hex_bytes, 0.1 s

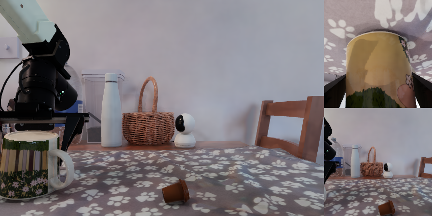R -195 75 322, 23 82 -53, 91 2 42, 77. Camera 131, 0 0 100, 100 1 0

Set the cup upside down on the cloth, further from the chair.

81780081680580B801966
